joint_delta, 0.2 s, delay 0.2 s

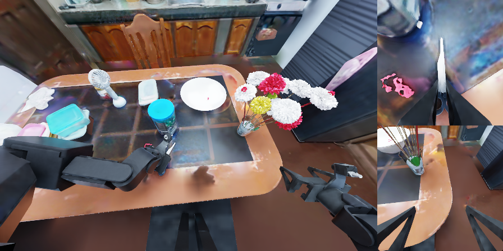R joints 55 17 -34 -131 -36 12 33, 271 -363 102, 79 0 -62, 0 -100 1, 99. L joints 36 -44 -103 132 40 66 -58, 328 139 15, 26 -15 -95, -51 -86 0, 15. Torso joints 80. Base. Camera 216 27 509, 50 0 -87, 1 -100 0

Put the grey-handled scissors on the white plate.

R500500500500500500500499 L556501476559457559385485 B500500500
